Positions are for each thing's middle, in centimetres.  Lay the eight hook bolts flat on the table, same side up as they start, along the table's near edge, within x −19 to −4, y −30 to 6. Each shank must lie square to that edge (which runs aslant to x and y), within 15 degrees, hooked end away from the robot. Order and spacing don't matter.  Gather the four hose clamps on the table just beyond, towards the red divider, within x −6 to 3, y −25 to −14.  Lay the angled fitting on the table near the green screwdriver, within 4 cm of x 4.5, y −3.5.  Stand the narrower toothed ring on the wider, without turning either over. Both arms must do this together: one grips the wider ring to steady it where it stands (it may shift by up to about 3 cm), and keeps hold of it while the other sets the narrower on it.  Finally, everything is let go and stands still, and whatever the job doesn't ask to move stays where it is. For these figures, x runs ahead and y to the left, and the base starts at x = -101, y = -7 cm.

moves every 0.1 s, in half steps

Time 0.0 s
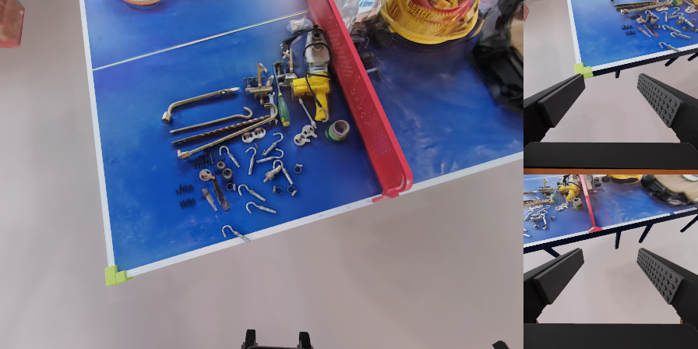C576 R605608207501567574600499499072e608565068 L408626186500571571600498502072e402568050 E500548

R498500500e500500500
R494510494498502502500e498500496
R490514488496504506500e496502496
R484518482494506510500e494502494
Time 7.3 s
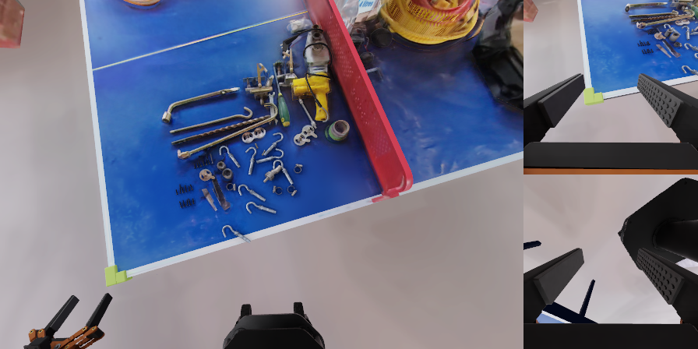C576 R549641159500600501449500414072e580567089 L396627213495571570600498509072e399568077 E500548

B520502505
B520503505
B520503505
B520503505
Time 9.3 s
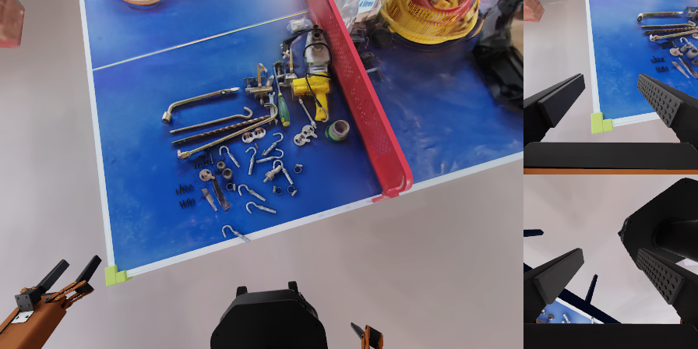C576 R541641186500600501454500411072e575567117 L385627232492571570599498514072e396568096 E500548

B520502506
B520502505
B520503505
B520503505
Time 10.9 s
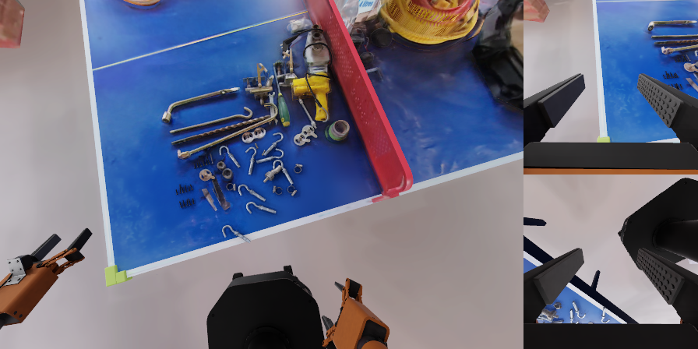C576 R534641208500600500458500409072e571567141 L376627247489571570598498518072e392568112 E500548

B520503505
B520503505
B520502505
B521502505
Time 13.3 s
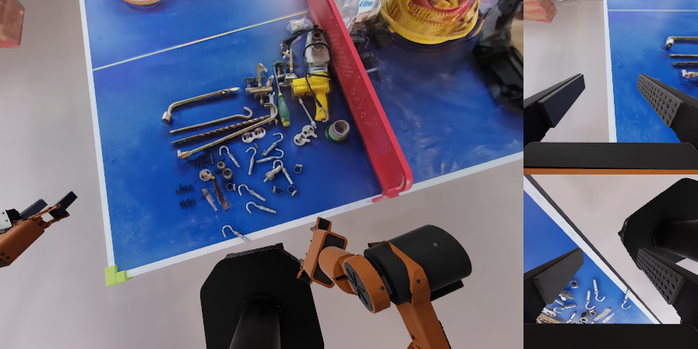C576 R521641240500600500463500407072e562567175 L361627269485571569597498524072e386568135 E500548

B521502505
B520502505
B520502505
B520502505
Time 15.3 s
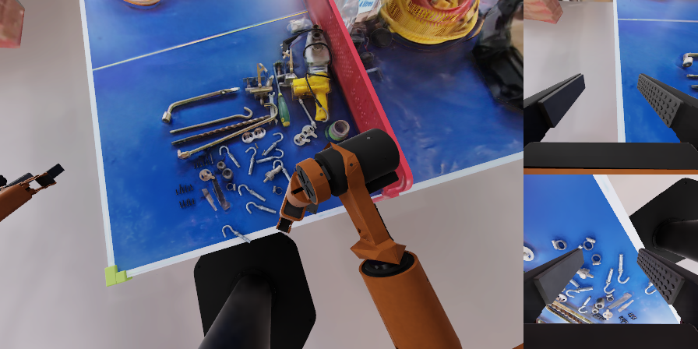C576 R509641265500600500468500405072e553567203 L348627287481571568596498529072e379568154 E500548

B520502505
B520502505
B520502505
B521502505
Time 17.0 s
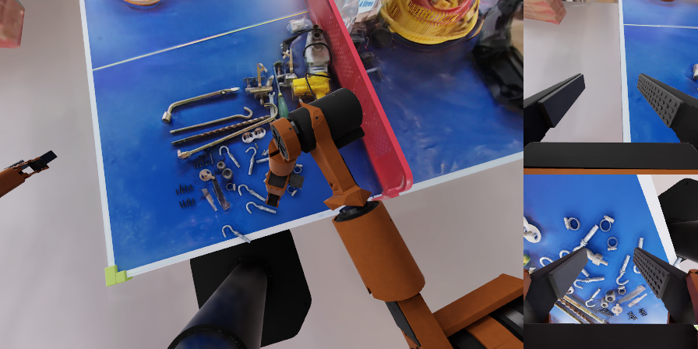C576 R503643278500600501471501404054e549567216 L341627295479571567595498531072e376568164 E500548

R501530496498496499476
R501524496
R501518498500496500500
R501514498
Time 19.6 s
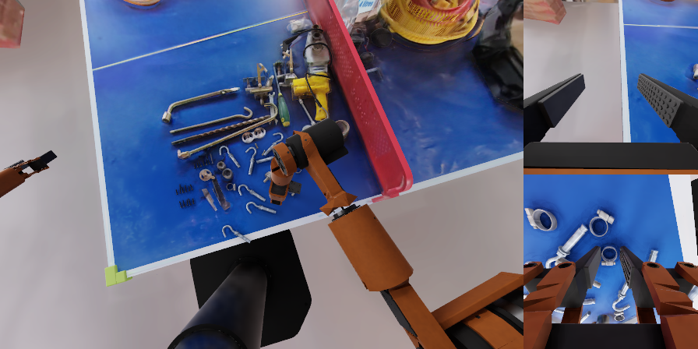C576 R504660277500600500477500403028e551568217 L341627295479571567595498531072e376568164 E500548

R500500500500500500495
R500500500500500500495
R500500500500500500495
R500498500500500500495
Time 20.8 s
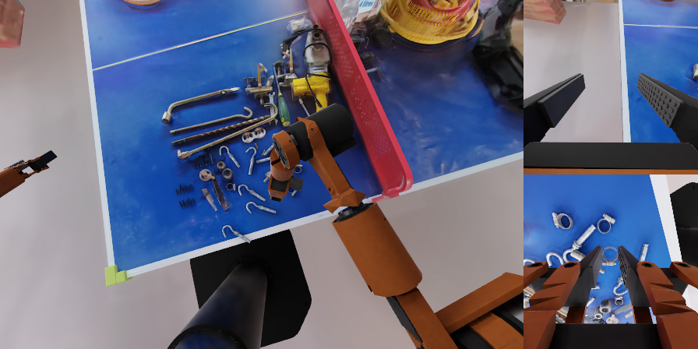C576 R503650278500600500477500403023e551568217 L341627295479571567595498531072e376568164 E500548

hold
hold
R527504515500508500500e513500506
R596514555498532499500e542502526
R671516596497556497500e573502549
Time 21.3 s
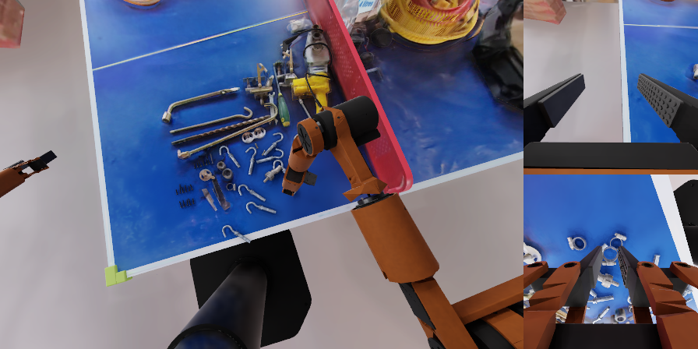C576 R517652284500600498462499408023e556568220 L341627295479571567595498531072e376568164 E500548

R712504620501566498500e590496561
R692486611504560501500e584492553
R628482573504538501500e556492536
R555488533502516501500e524496516
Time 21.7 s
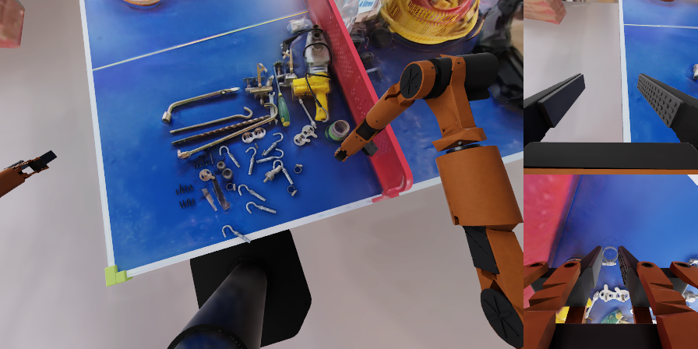C576 R550650303500600500432500427023e571567229 L341627295479571567595498531072e376568164 E500548

R507498504
hold
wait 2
R499516504
R498534506
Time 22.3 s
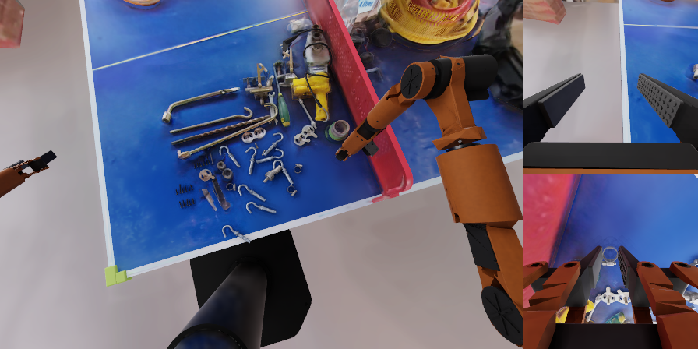C576 R551653304500600500431500428023e571567230 L341627295479571567595498531072e376568164 E500548

R497538503
R500536500
R500522500
R500510500
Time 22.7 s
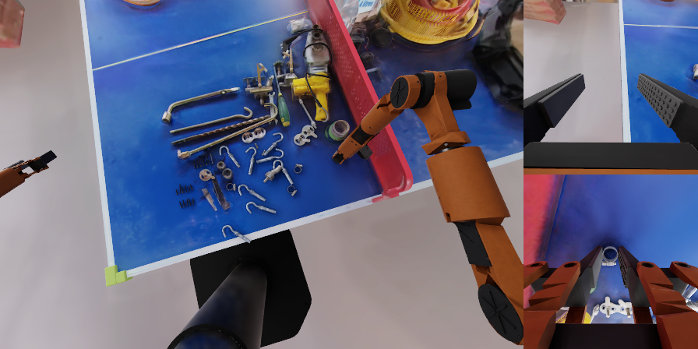C576 R551659304500600500431499428023e570567230 L341627295479571567595498531072e376568164 E500548

R500502500501500498514
R500500500501500498511
R498500499500500500508
hold
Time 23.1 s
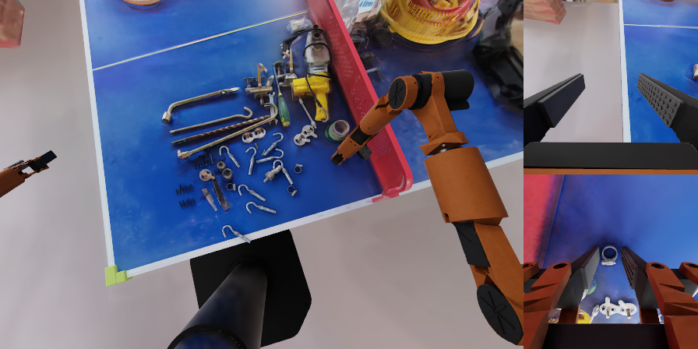C576 R551659304500600500431500428033e570567230 L341627295479571567595498531072e376568164 E500548

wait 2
R500484500
R500468500
R500452500500500500495
R500442500500500500495
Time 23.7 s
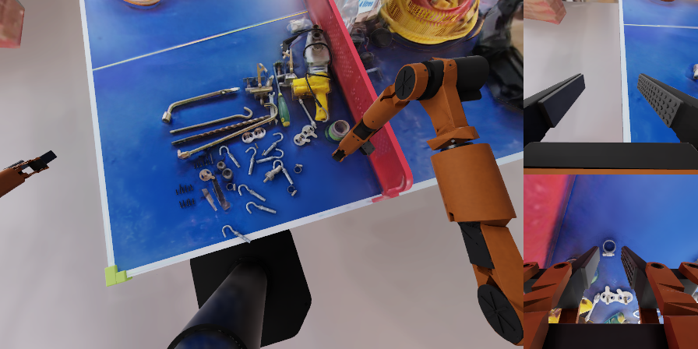C576 R550651304500600500431500427030e570567230 L341627295479571567595498531072e376568164 E500548

R500466500500500500495
R500492500500500500495
R502500501500500500495
hold
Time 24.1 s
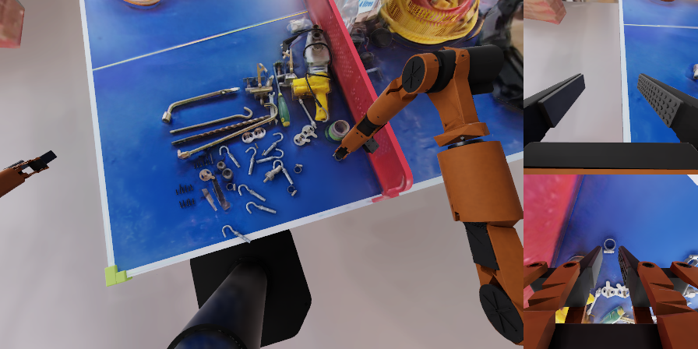C576 R550648305500600500431500427024e570567230 L341627295479571567595498531072e376568164 E500548

hold
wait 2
R480502498500492500500e491500501
R426508496499472504500e469502511
R367514491496448505500e444502527
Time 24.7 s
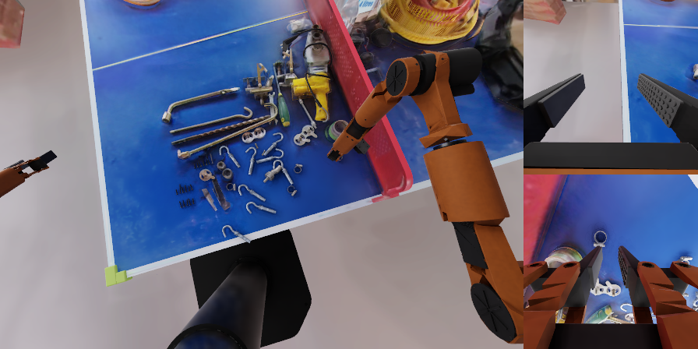C576 R540650303499600499443499418023e566567232 L341627295479571567595498531072e376568164 E500548

R323510490496428505500e421498539
R307502487499418504500e412494542
R316492487504418501500e412488542
R338486488504422499500e419484538
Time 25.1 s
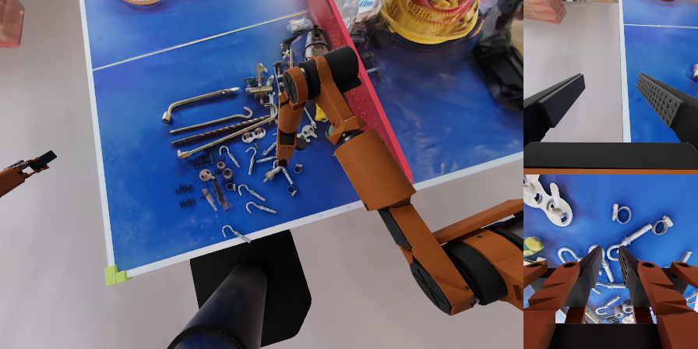C576 R502651300499600498501498400023e550566240 L341627295479571567595498531072e376568164 E500548

R381486493505438497500e436484531
R428490495505462497500e461490517
R475494501502486499500e486496506
R498498501
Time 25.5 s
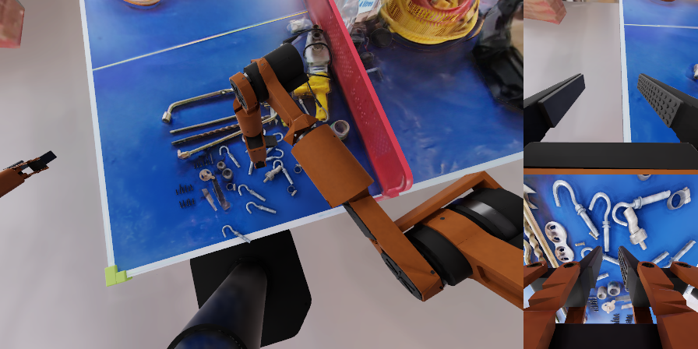C576 R489649299500600500525500403023e541564243 L341627295479571567595498532072e376568163 E500548

hold
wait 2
R499508504
R498516506
R501516504
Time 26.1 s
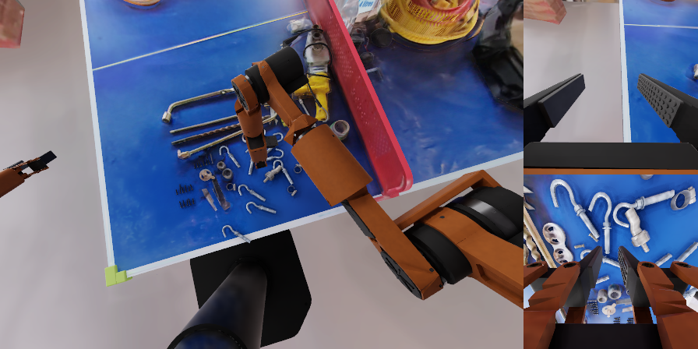C576 R489651300500600500525500403023e541563244 L341627295479571567595498532072e376568163 E500548

R501512504
R501510504
R499508504
R499510504
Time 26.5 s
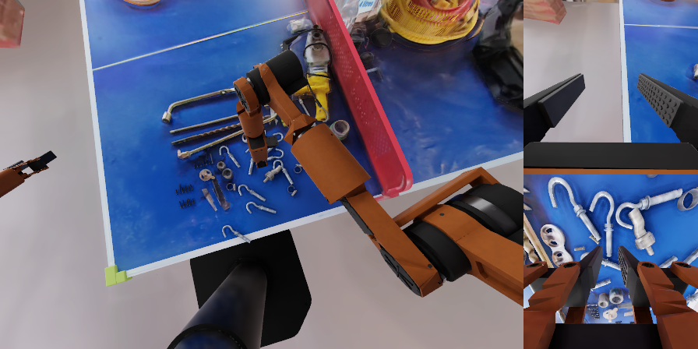C576 R489653301501600500524500403023e541563245 L341627295479571567595498532072e376568163 E500548

R499510504499502502500
R499506502
hold
hold
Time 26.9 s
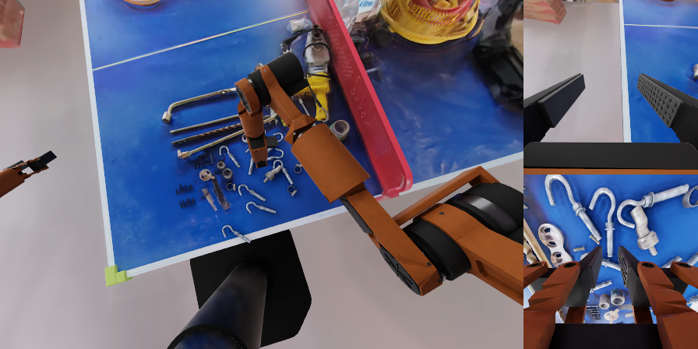C576 R489654301500600500524500403023e541563245 L341627295479571567595498532072e376568163 E500548

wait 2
R499506502
R499512502
R499520502
R500528500
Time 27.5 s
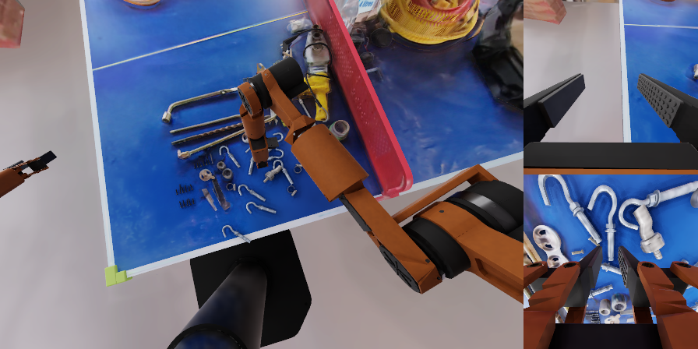C576 R489657302500600500523500403023e541563245 L341627295479571567595498532072e376568163 E500548

R500518500
R500506500
R500502500501498498495
R498500499501498498495
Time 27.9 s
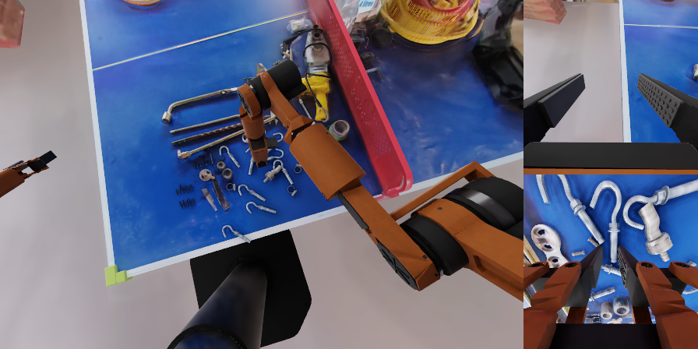C576 R489659303500600501524501403021e540563246 L341627295479571567595498531072e376568163 E500548

R498500499500500500495
R500500500500500500495
R500500500500500500495
R500500500500500500495
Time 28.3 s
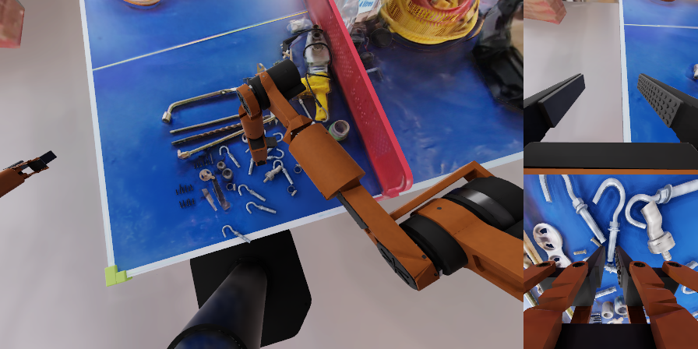C576 R489659303500600501524501403015e540563246 L341627295479571567595498531072e376568163 E500548

R501502498500500500495
R501500498500500500495
R500500500500500500495
R499500497500500500495
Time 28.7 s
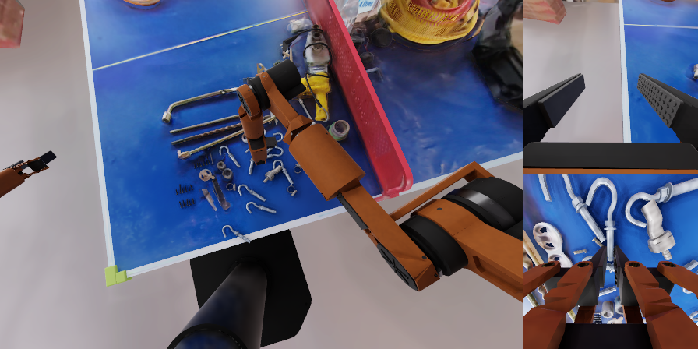C576 R488659303499600501524501403009e540563246 L341627295479571567595498531072e376568163 E500548

R500500500500500500495
R500500500500500500495
R500494500500500500508
R500488500
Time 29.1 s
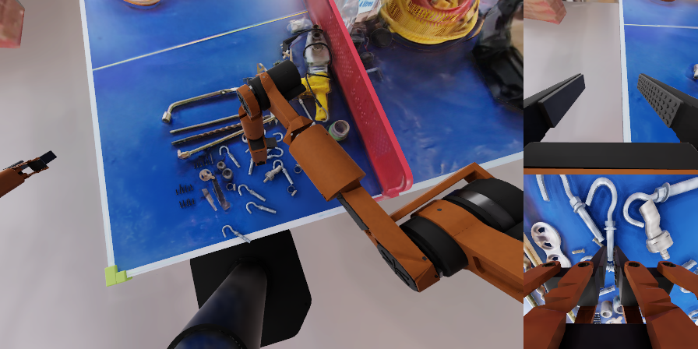C576 R488659302500600501524501403009e540563246 L341627295479571567595498531072e376568163 E500548

R500444500
R499404502
R500438500
R502488501
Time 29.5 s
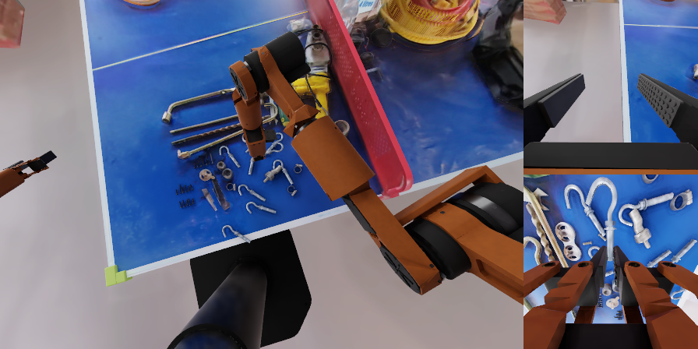C576 R488646302499600501524501403009e541563245 L341627295479571567595498531072e376568163 E500548

hold
hold
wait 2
R504500501500498500500e502500501
R516502503502492501500e515502500
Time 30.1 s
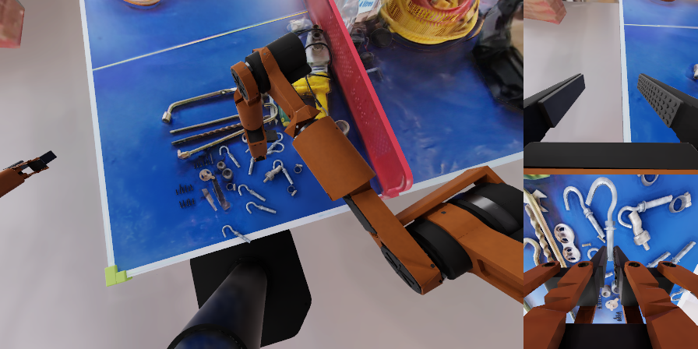C576 R489647302499600501526501403009e542563245 L341627295479571567595498531072e376568163 E500548

R534508506503486499500e532506497
R550514507503480499500e545508497
R563514507504474501500e561510492
R579516503504468499500e577510488
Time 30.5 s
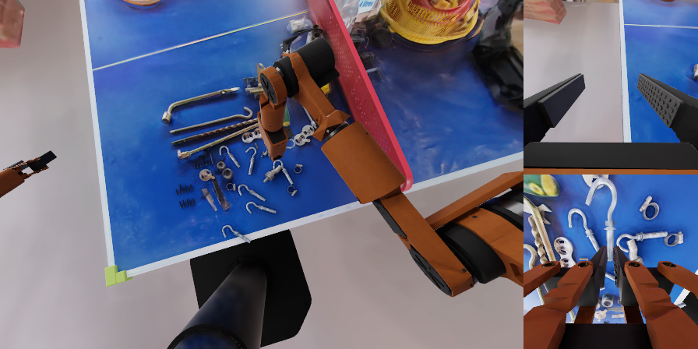C576 R501649304499600503543503410009e553565244 L341627295479571567595498532072e376568163 E500548

R589516498505462497500e586508487
R594512493505456497500e595504483
R600510487503452497500e603498479
R606508481503450497500e608492477
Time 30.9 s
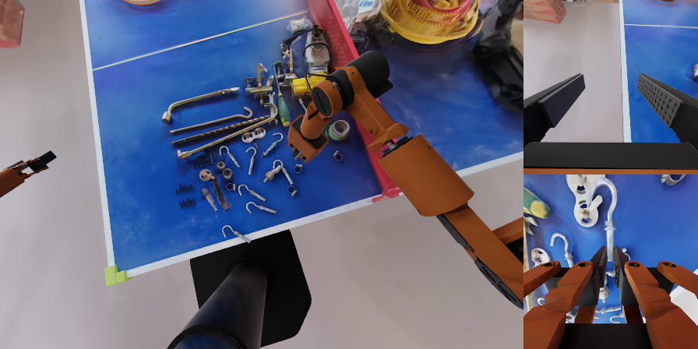C576 R521651302499600507572505431009e574565240 L341627295479571567595498532072e376568163 E500548

R604504474503446497500e611484474
R601500464501444496500e609478473
R599496457499444496500e606470474
R595492450499444496500e604464474
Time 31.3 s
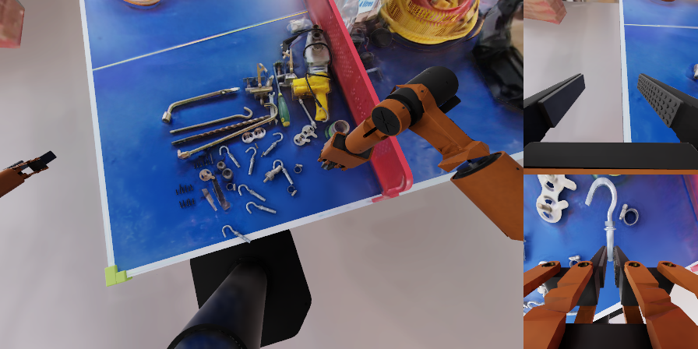C576 R541651294498600507595504468009e596560234 L341627295479571567595498532072e376568163 E500548

R585488447497444495500e598458476
R578486443495446494500e589456477
R572484443495452496500e580454479
R561484446494458498500e569456479
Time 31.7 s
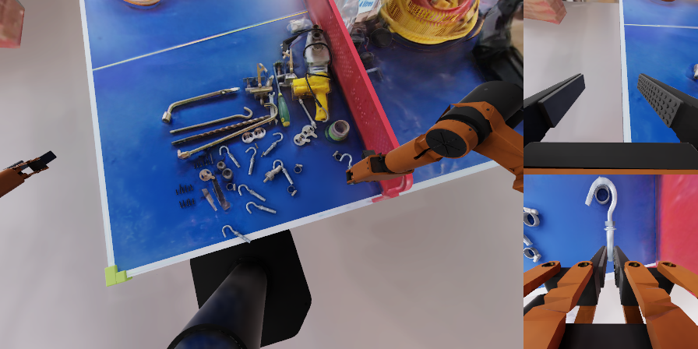C576 R557648282499600504600501508009e614552230 L341627295479571567595498532072e376568163 E500548

R553484451496464499500e560458483
R540486458496470499500e546464487
R531490468496478499500e532474491
R516494482498488499500e518486495
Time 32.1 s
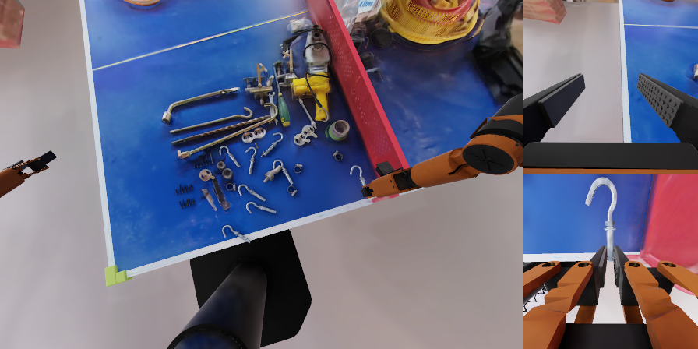C576 R564646275499600501596500527009e623545227 L341627295479571567595498532072e376568163 E500548

R506498494e506494500
hold
hold
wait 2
R501530496
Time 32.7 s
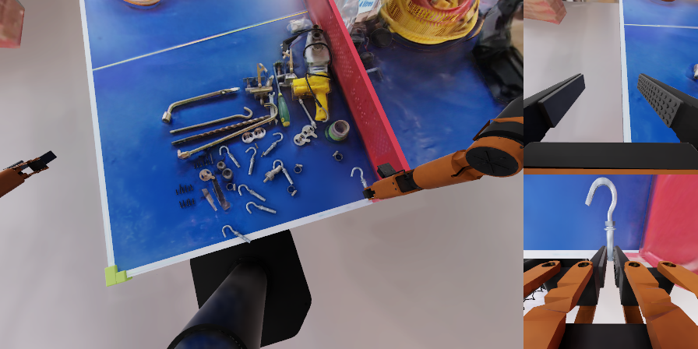C576 R565645274499600501596500529009e624545227 L341627295479571567595498532072e376568163 E500548

R502560494
R502554494
R499540496
R499538497
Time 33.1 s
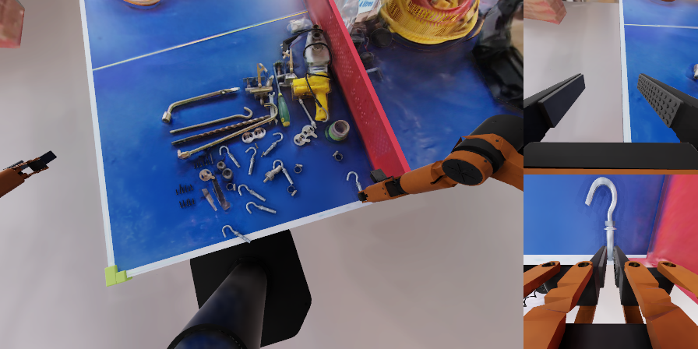C576 R565656273499600501596500529009e621547225 L341627295479571567595498532072e376568163 E500548

R498524499
R498510499
R500502500500500500514
R500500500500500500511
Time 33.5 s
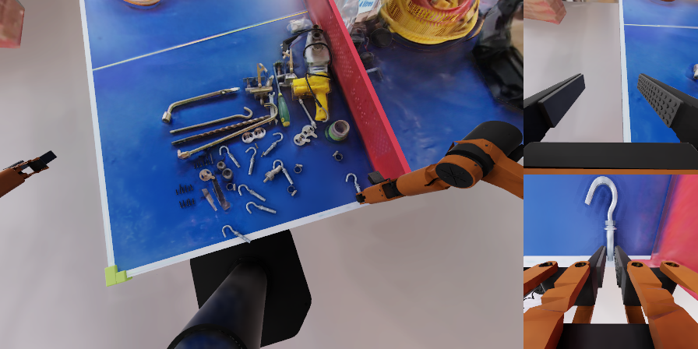C576 R566660273500600501596500528015e620548225 L341627295479571567595498531072e376568163 E500548

R498500501500500500507
R499500502
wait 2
R500482500
R500466500
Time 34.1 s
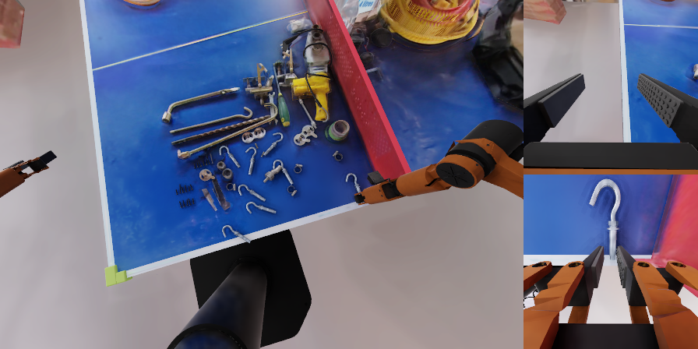C576 R565657273499600501596500529019e621548225 L341627295479571567595498531072e376568163 E500548

R500460500500500500514
R500458500500500500514
R502476501500500500510
R502494501
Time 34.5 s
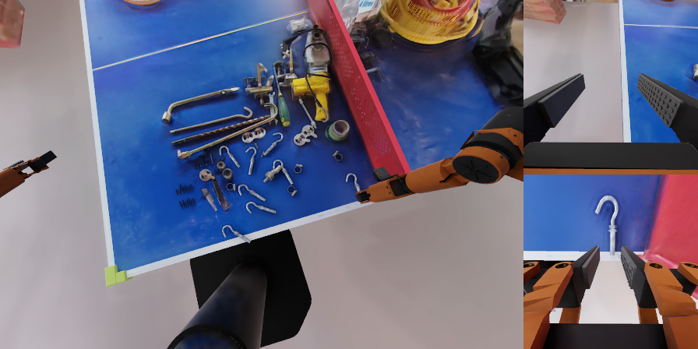C576 R565651273499600501596500529031e622546226 L341627295479571567595498531072e376568164 E500548

hold
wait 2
R483504514500508500500e481516509
R434514545502526499500e432550525
R374518576504544501500e375578545
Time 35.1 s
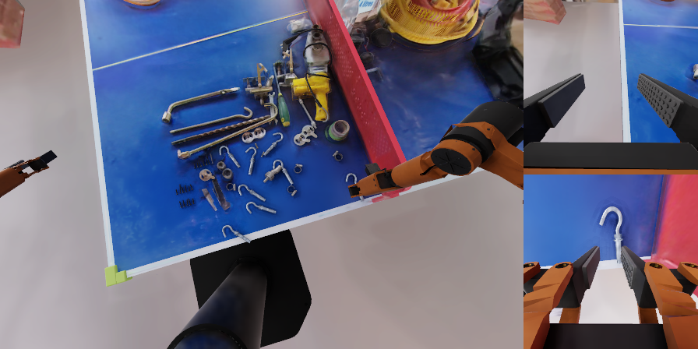C576 R557653278501600501599499514031e613552229 L341627295479571567595498531072e376568164 E500548

R326508589501552502500e333584562
R315494579499552502500e317566565
R324478561499542502500e336540559
R388480532498524501500e395518537
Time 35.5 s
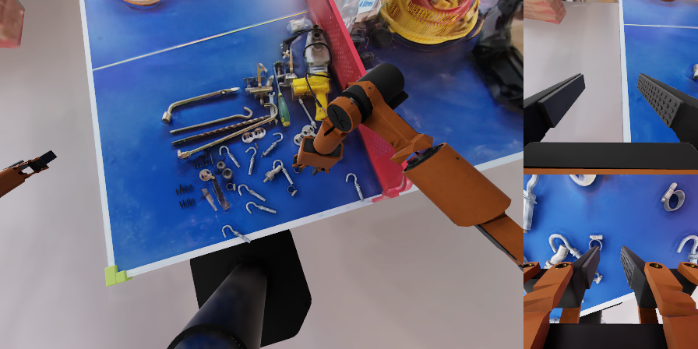C576 R522651293500600501598500480031e581564240 L341627295479571567595498531072e376568164 E500548

R450488512499508502500e456506514
R491496501
hold
hold
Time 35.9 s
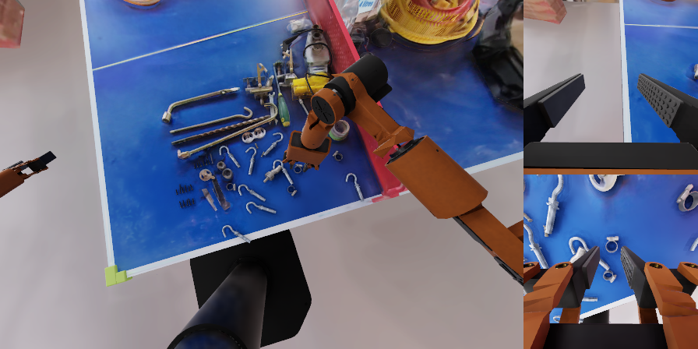C576 R518651294499600501597501478031e576565242 L340627295479571567595498532072e376568163 E500548

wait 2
R499518504
R498536506
R501540504
R498538499
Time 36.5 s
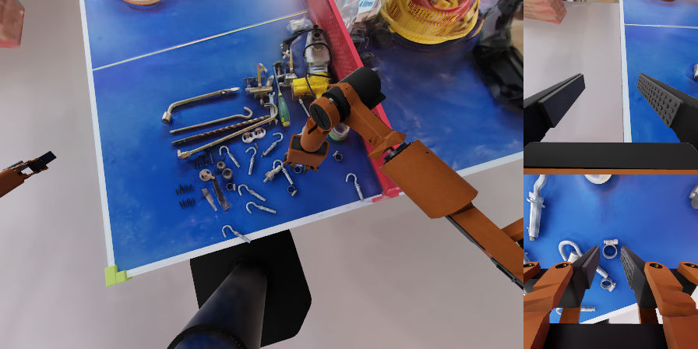C576 R519657295500600500597500477031e575565242 L341627295479571567595498532072e376568163 E500548

R498522499
R500508500
R500502500500500500495
R500500500500500500495
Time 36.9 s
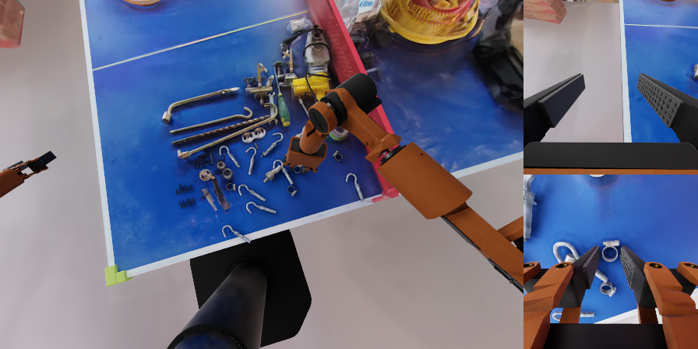C576 R519660295500600500597500477029e574565242 L341627295479571567595498532072e376568163 E500548

R500500500500500500495
R500500500500500500495
R500500500500500500495
R500500500500500500495
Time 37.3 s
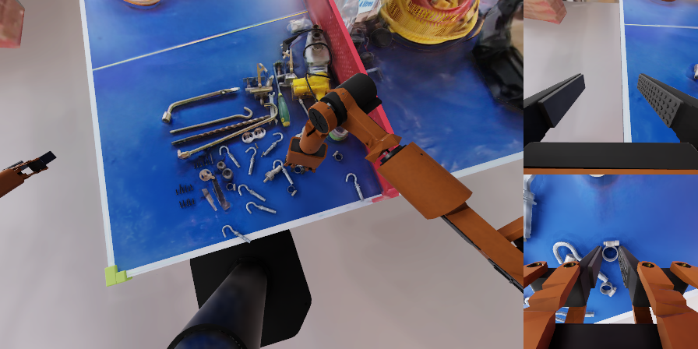C576 R519660295500600500597500477023e574565242 L341627295479571567595498532072e376568163 E500548

R500500500500500500495
R500500500500500500495
R500500500500500500495
R500494500500500500507
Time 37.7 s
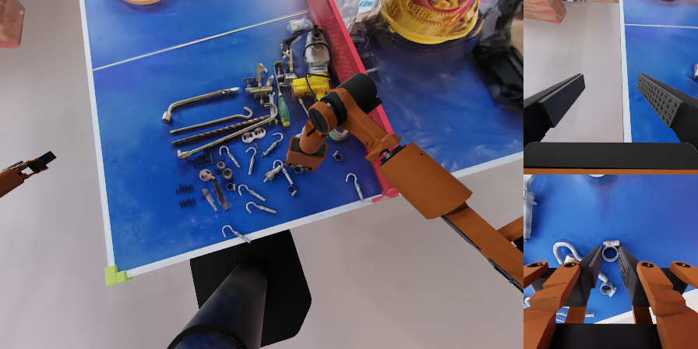C576 R519660295500600500597501477023e574565242 L341627295479571567595498532072e376568163 E500548

R500488500
R500462500
R500440500
R500462500
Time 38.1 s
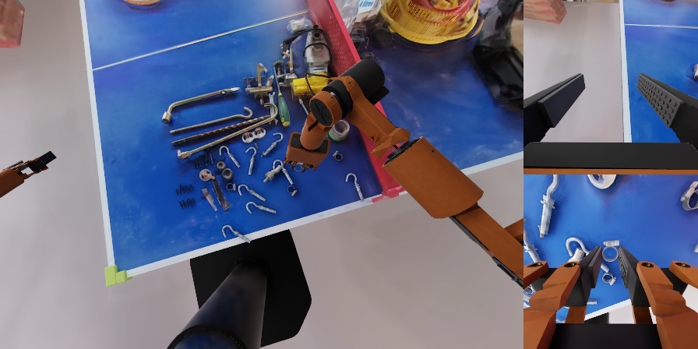C576 R518652295500600501597501478023e576565242 L341627295479571567595498532072e376568163 E500548

R500490500
hold
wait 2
R540502521500516500500e515496500
R615502561500544500500e547490498
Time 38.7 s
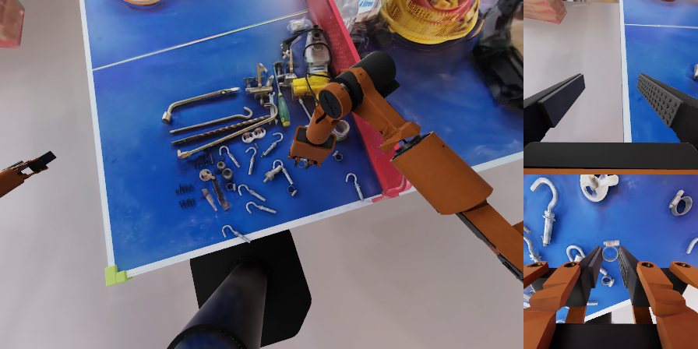C576 R525651299499600501595501468023e578564243 L340627295479571567595498532072e376568163 E500548

R636500567500548500500e553486498
R568498530500524500500e527492500
R513498504
hold
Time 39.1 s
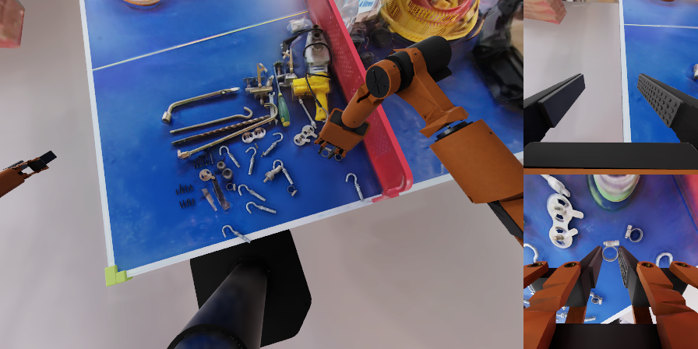C576 R539651305500600501588501452023e584563242 L341627295479571567595498531072e376568163 E500548

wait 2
R498516499
R497530501
R499536502
R500538500
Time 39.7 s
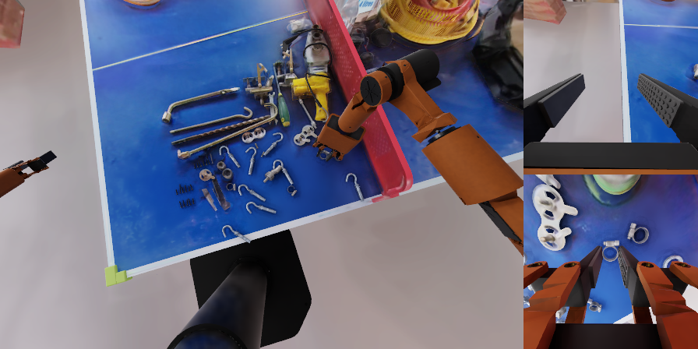C576 R539657305499600501588501452023e583563242 L341627295479571567595498531072e376568163 E500548

R498522499
R498508499
R500502500501498498514
R500500500501498498511
